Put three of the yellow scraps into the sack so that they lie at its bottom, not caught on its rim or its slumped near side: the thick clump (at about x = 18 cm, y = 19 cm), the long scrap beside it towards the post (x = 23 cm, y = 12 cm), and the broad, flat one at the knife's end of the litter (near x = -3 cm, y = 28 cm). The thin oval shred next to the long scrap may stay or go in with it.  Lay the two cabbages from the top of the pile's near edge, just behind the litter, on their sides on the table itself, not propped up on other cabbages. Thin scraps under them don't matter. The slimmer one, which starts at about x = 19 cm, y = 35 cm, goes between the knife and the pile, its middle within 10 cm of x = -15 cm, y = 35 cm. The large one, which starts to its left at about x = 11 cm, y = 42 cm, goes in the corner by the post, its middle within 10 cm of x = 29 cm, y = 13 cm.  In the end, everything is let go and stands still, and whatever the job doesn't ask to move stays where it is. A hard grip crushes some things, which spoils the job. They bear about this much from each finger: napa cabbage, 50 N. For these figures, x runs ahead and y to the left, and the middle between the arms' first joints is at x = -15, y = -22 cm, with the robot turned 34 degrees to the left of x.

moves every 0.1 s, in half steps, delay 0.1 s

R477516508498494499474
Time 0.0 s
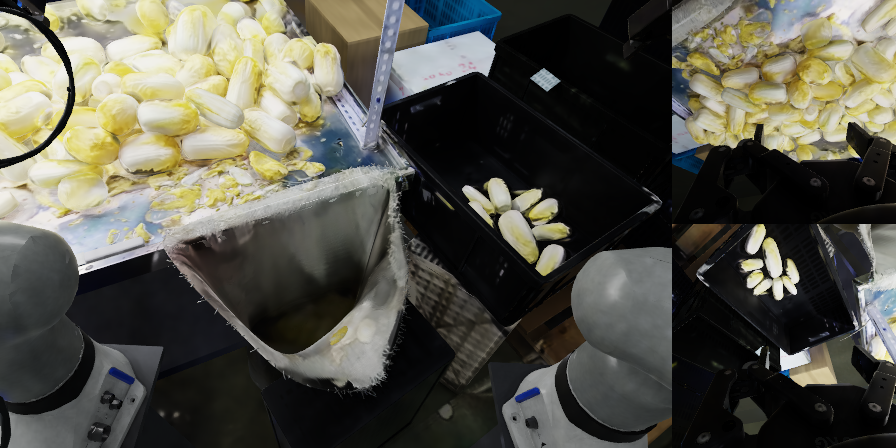C552 R608581383500588547400498503088e587538235 L396582393501588547400500502087e405537242

R452530515495486497474
R438540523495484497477
R442536524497484497487
R444536521495484495500
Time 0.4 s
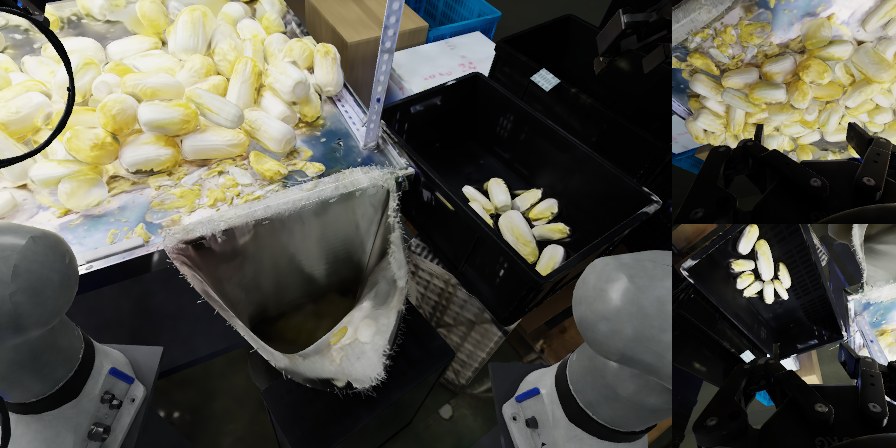C552 R599587386497590544400500494063e591535237 L396582393501588547400500502087e405537242

R459526515497490497500
R459524517498490499500
R453528517497486497500
R437540521493484498500
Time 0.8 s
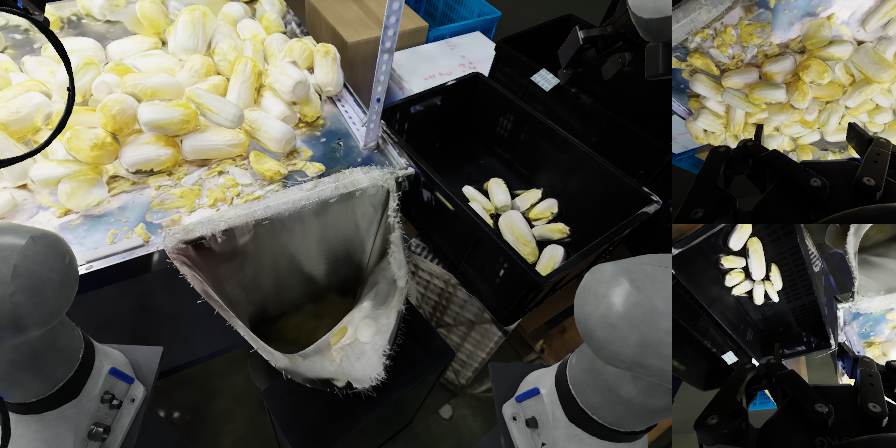C552 R587594390495591541402503482062e594529243 L396582393501588547400500502087e405537242

R460528519495490497500
R461522517497490497500
R452526515497486497500
R437538521495484497500
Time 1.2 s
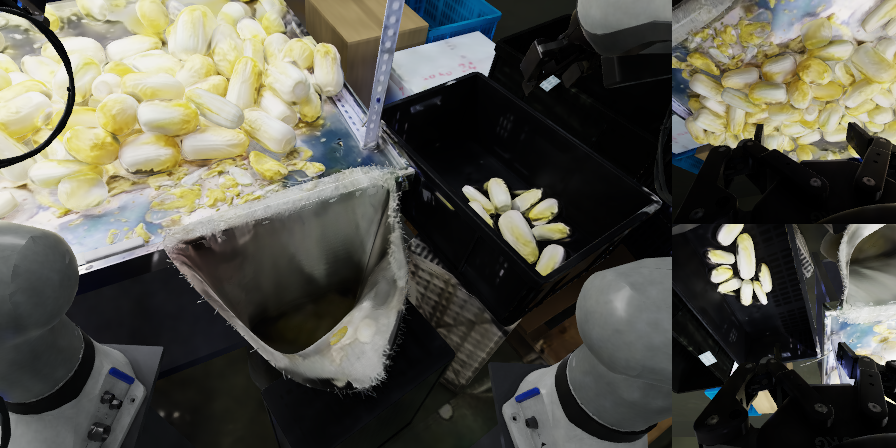C552 R579599393494592538404505474062e596524250 L396582393501588547400500502087e405537242

R460528519496490499500
R461522517496490499500
R452526515495486497500
R437540521495482495500
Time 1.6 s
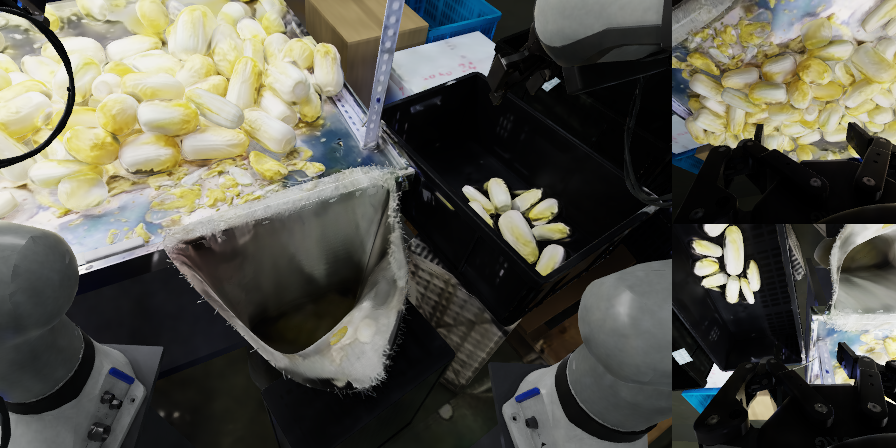C552 R569606396493594534407506464062e596519259 L396582393501588547400500502087e405537242

R458528520497488497500
R461524519498490499500
R452526515495486497500
R435538521495484497500
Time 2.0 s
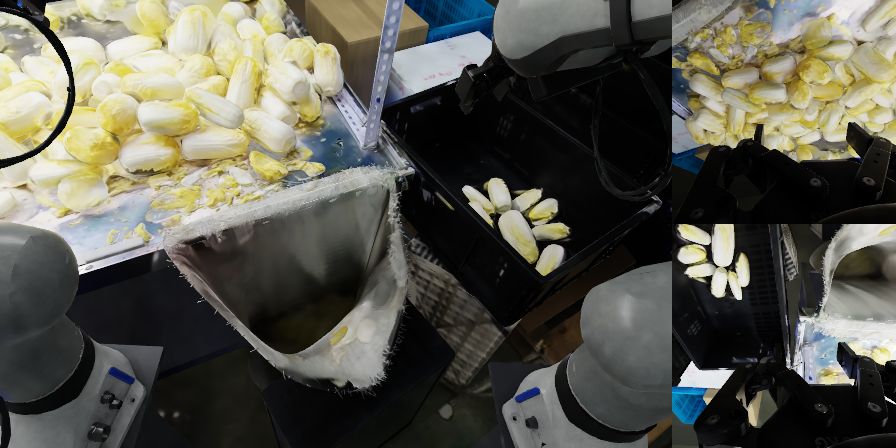C552 R558613399492595530412507453062e595514272 L396582393501588547400500502087e405537242

R458526522498490499500
R461524517498490499500
R452528513495486495500
R435540521493484496500
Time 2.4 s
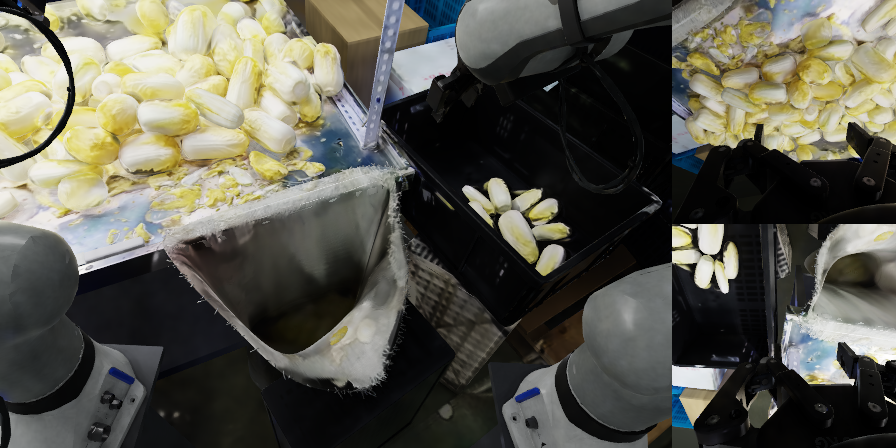C552 R550619402491596527416508446062e592512282 L396582393501588547400500502087e405537242

R460528521495490497500
R463522518498488499500
R452526515497484497500
R437538521495484495500
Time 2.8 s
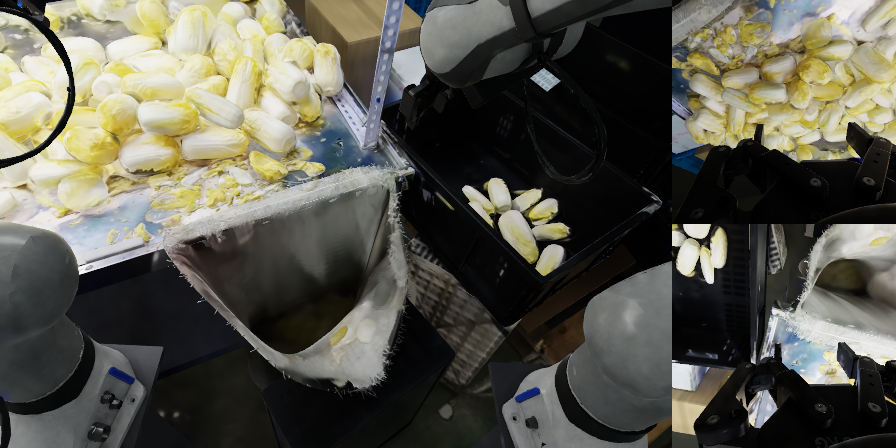C552 R540625405491597523422507437062e588510294 L396582393501588547400500502087e405537242

R460530521497490497500
R464522520497490497500
R454526514497486497500
R435540521493484496500
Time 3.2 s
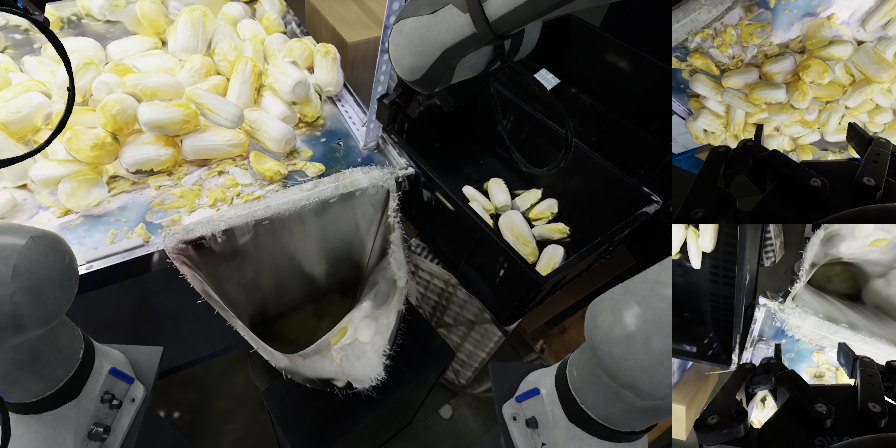C552 R530631409492598519429508430062e584511305 L396582393501588547400500502087e405537242

R458530522495490497500
R464524520497490497500
R457526516497484495500
R439542520493482496500
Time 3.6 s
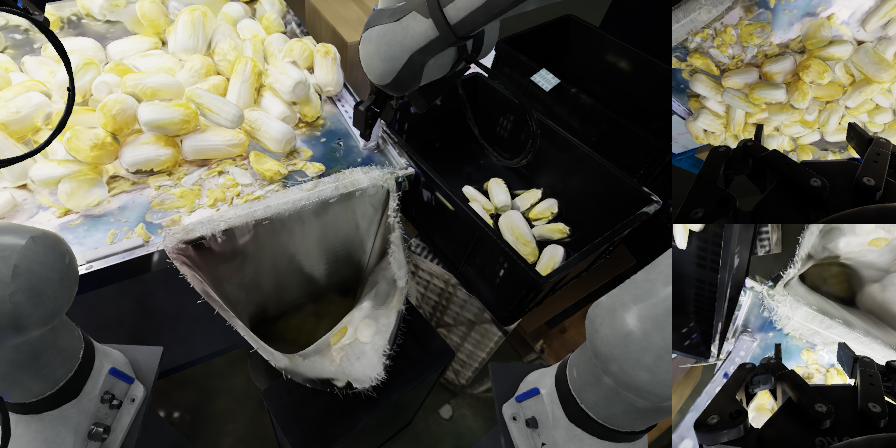C552 R520638412492599515437507423062e579514317 L396582393501588547400500502087e405537242

R460532521495488497500
R466528519497488497500
R459530515497484495500
R444546523492484494500
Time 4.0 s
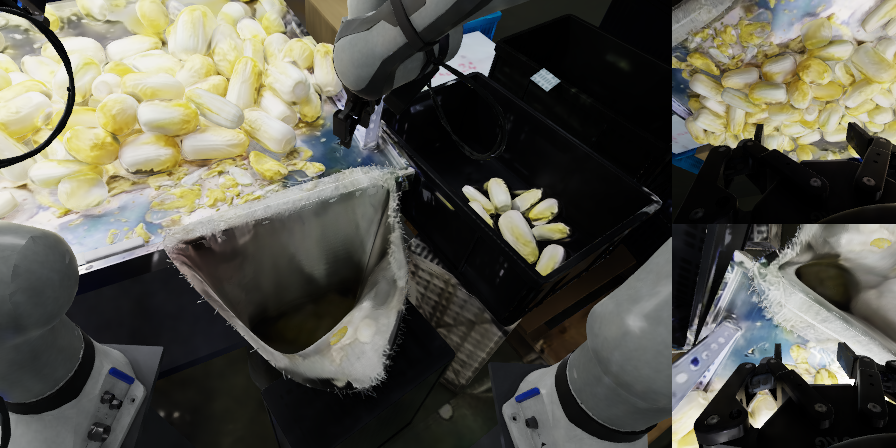C552 R511645415494599511446506416062e574519327 L396582393501588547400500502087e405537242

R463536524495490495500
R471530522497488497500
R465536518497484497500
R456552522493484496500
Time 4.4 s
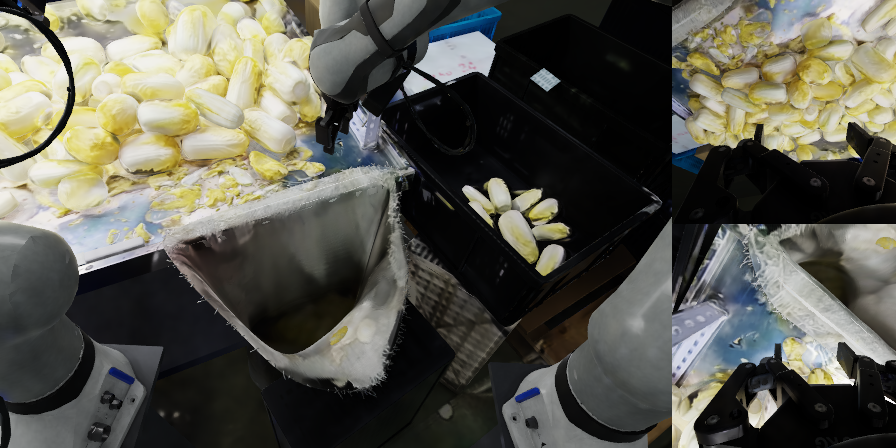C552 R502653419496600507455504411062e569525337 L396582393501588547400500502087e405537242

R467542523495488497500
R478526520497490497500
R482520511497490497500
R478528512497492497500
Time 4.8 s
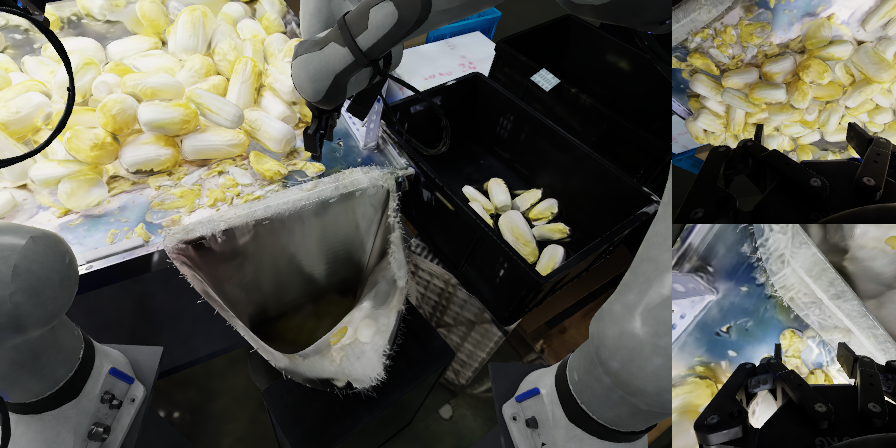C552 R496661423497600503464502407062e564533345 L396582393501588547400500502087e405537242

R483526515498492499500
R489516511498494499500
R491510506498496499500
R489512507499496498500
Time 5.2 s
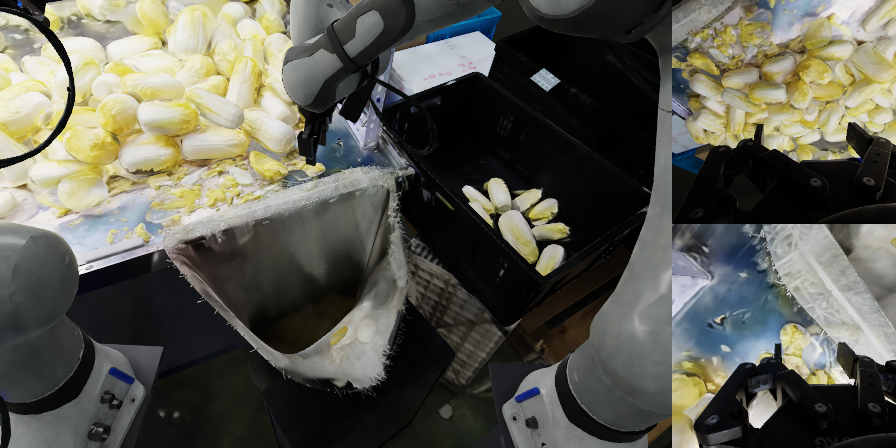C552 R493666425498600501468500405062e562538349 L396582393501588547400500502087e405537242

R491512506499496498500
R491512506499496498500
R494510508498496499500
R495508505
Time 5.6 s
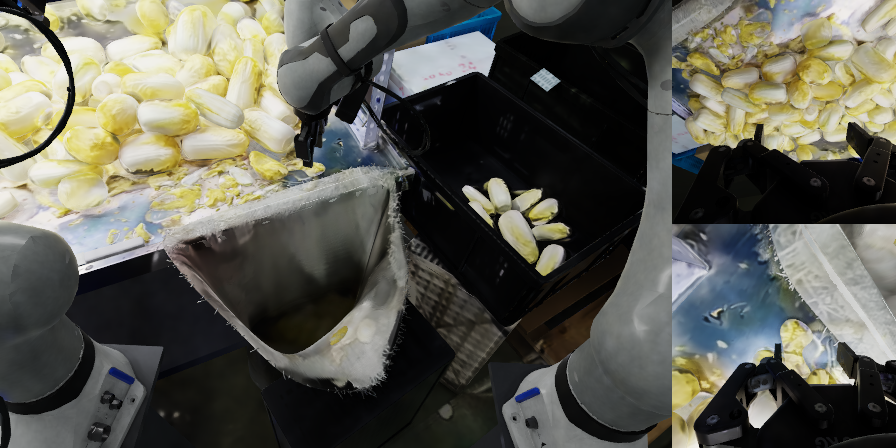C552 R491668426499600500471500404062e560540351 L396582393501588547400500502087e405537242

R499504502
hold
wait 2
R501504504500498500500
R503508510500496500500
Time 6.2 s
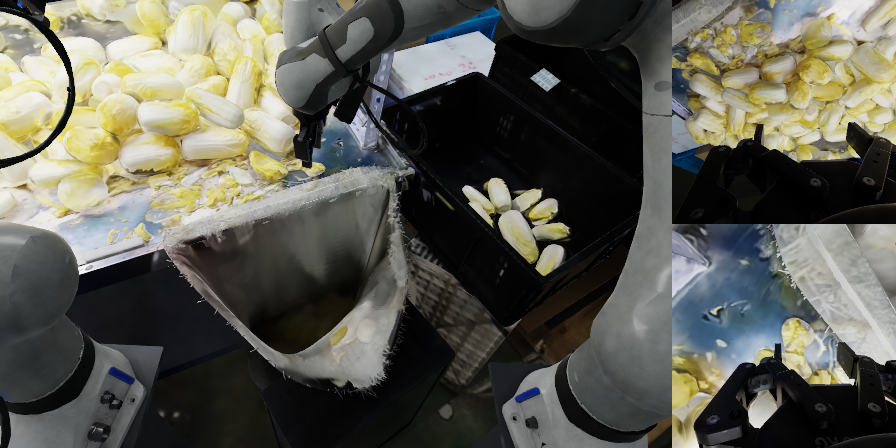C552 R491669426500600500472500404062e560541352 L396582393501588547400500502087e405537242

R503508510
R503512510
R502512506502498499500
R502512506
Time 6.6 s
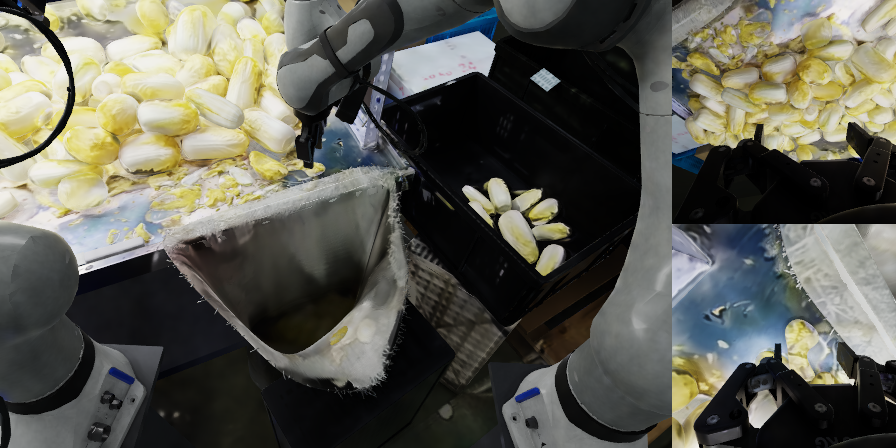C552 R491670427500600499474499404062e560543353 L396582393501588547400500502087e405537242

R502514506
R501514504
R499512504
R499512504
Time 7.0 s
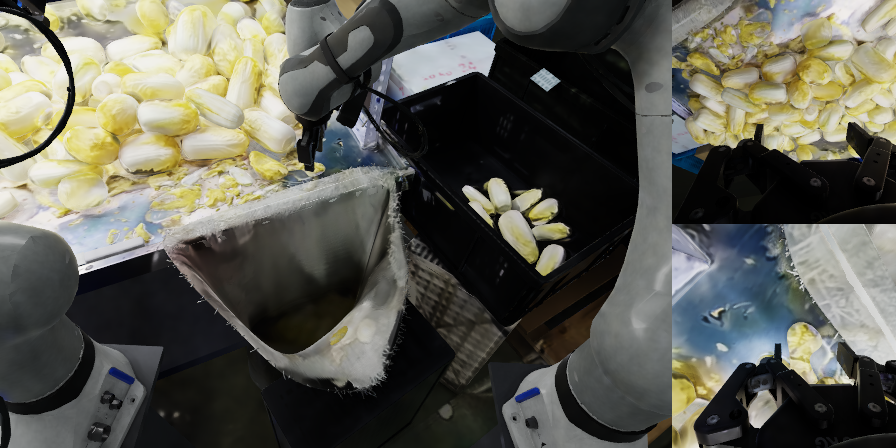C552 R492673428500600500474500403062e560544354 L396582393501588547400500502087e405537242

R499514504
R499514504
R499514504
R499512502
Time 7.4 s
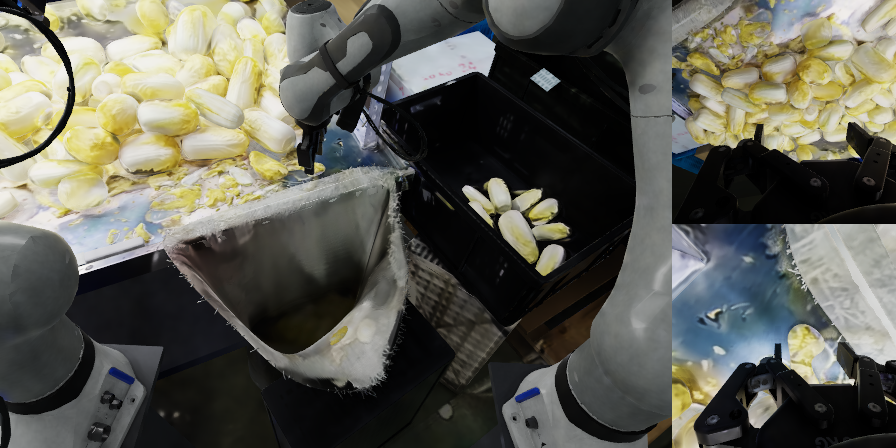C552 R492675428500600500474500403062e559545354 L396582393501588547400500502087e405537242

R499512502
R499514502
R501514504
R501512504
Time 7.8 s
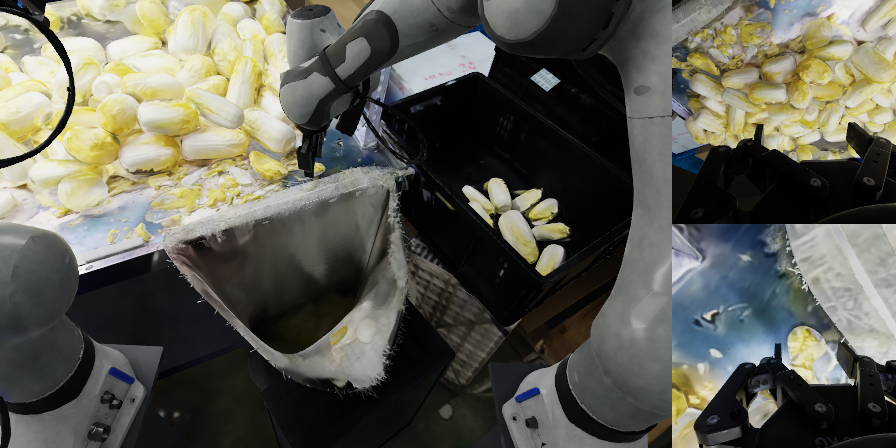C552 R491678428500600500474500403062e559546355 L396582393501588547400500502087e405537242

R499510504
R499508504
R499508502
R501508502
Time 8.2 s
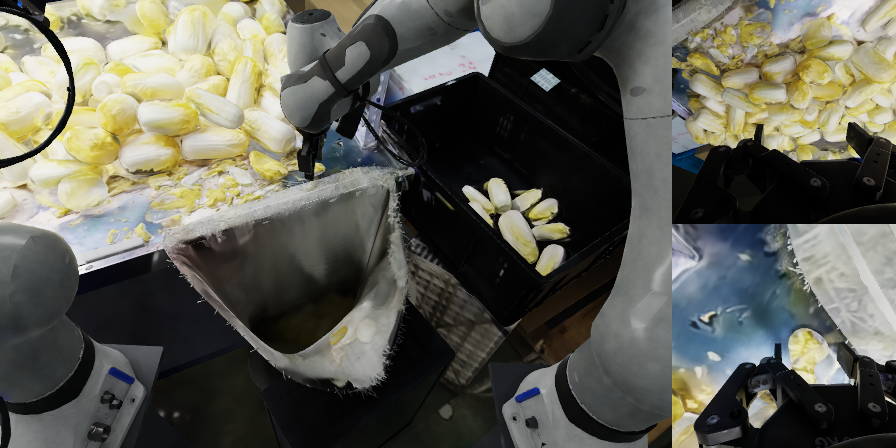C552 R492679428500600500474500403062e558547356 L396582393501588547400500502087e405537242

R499508504
R501508504
R499508504
R499508502
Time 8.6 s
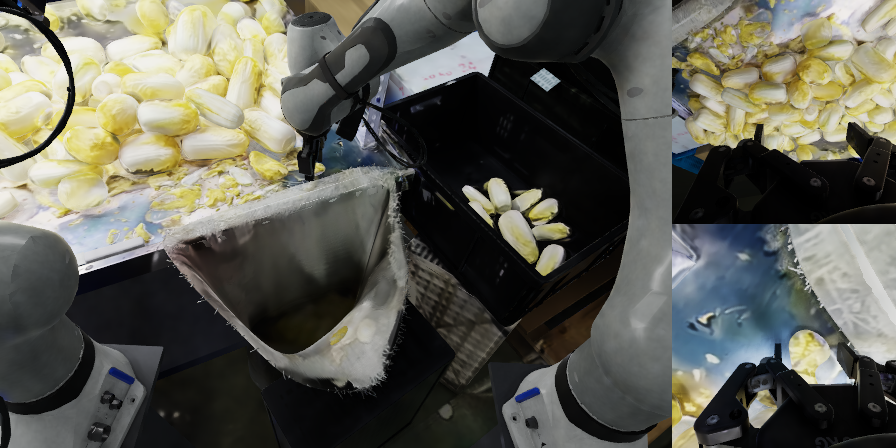C552 R492680428500600500474500403062e558548356 L396582393501588547400500502087e405537242

R500500500
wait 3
R500498500500500500460
R500496500500500500460
R500494500500500500460
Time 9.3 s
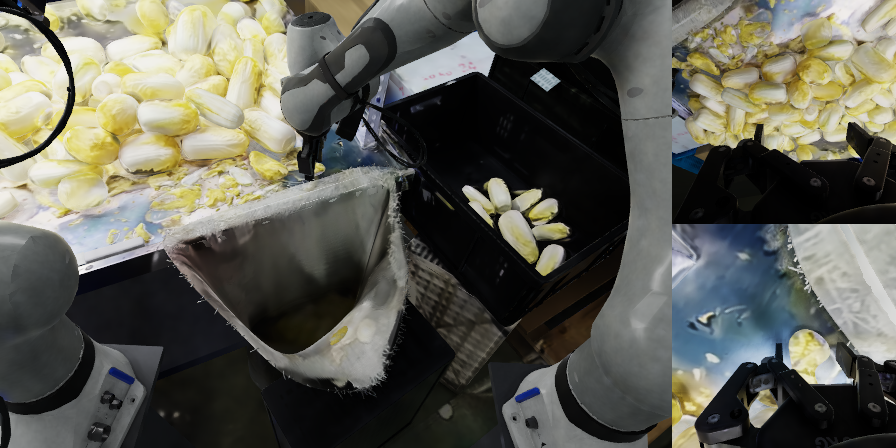C552 R491680428500600500474500403054e558548356 L396582393501588547400500502087e405537242

R500496500500500500460
R501500498498500501461
R499500498498500501466
R499500498498500501466
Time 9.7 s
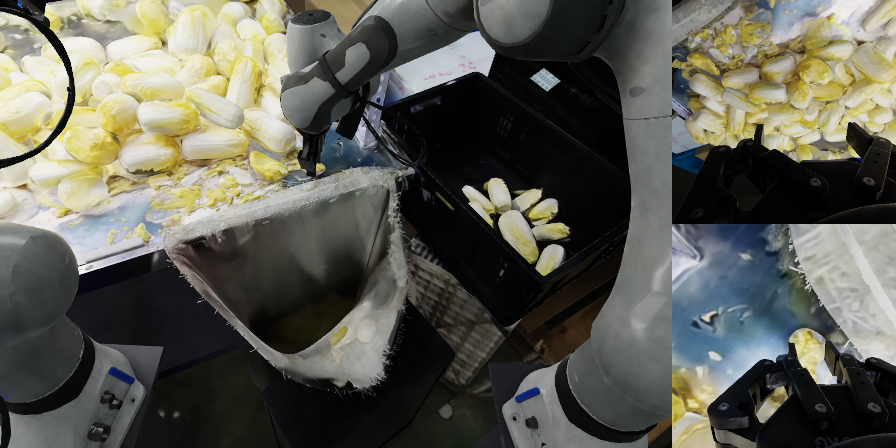C552 R492679428500600500474500403034e558547355 L396582393501588547400500502087e405537242

R499500498500500500466
R499476498
R500452500
R501420487500496500490
R503408474500492500490
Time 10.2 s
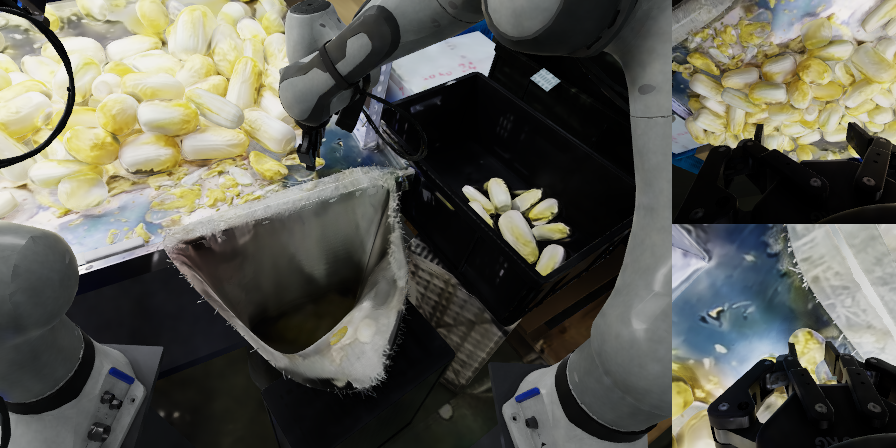C552 R491673428500600501475501403034e559543353 L396582393501588547400500502087e405537242

R506422445504480499490
R507440424508468498490
R507454411510466499490
R508450415510466499490
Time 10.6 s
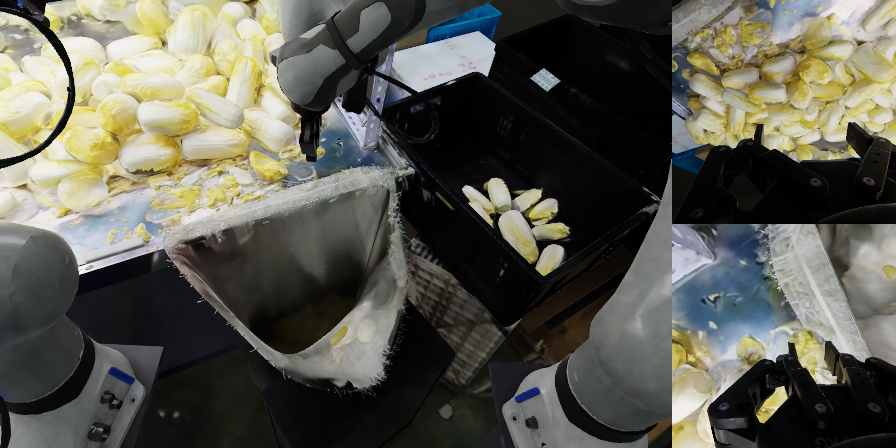C552 R492657416500600504492504400034e564531342 L396582393501588547400500502087e405537242

R509446419510466497490
R507446419508468498490
R506456430508472500490
R507464440506476500490
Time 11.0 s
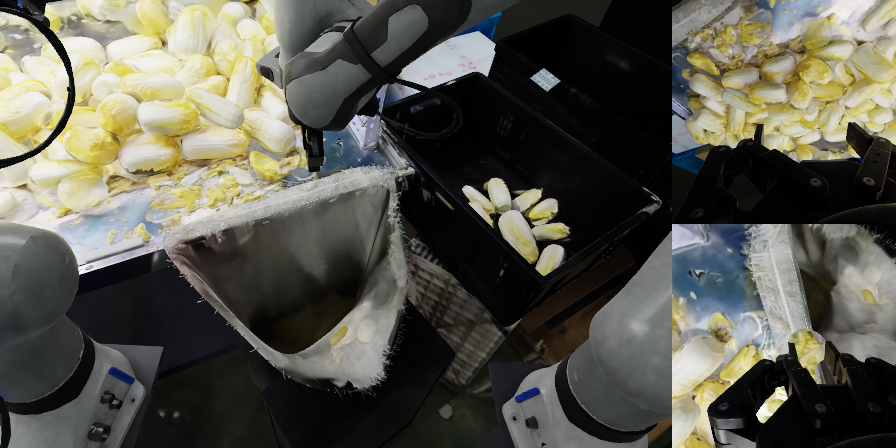C552 R493646398500599511517510402034e569520327 L396582393501588547400500502087e405537242

R504476460504484501490
R501482473502490501490
R500492492
hold
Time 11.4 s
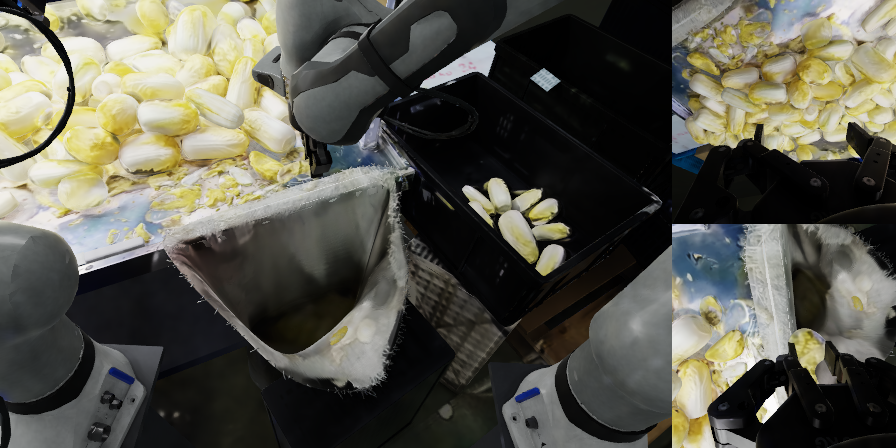C552 R494641391499599514528514405034e573516318 L396582393501588547400500502087e405537242

hold
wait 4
R495520483500494500490
R491540465502490499490
R488556456504488499490
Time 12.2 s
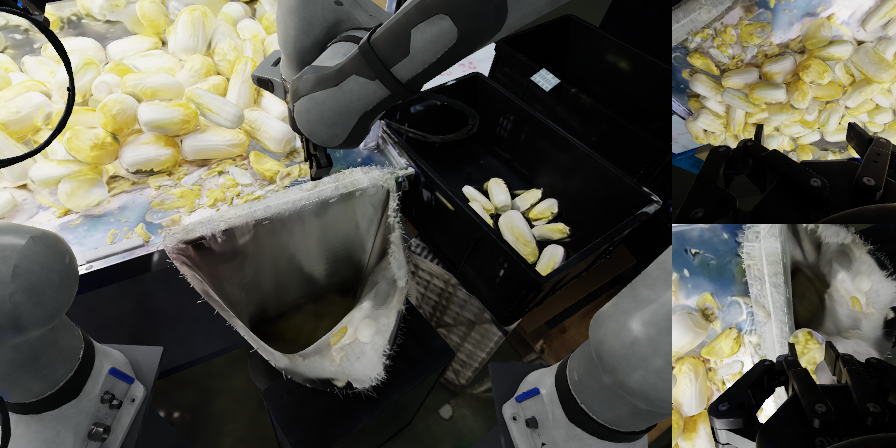C552 R493643388498599513531513406034e572516318 L396582393501588547400500502087e405537242

R489554457506490498490
R489552459504490499490
R493532475504494499490
R495532474504494501490
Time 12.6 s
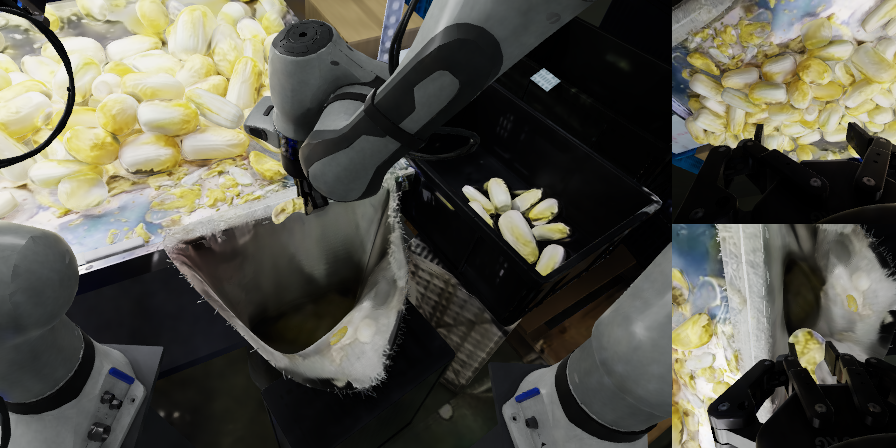C552 R490655379498599515538515409034e569517321 L396582393501588547400500502087e405537242

R494540469504490499490
R489558451504488499490
R493538473502492501490
R493534483504492501490
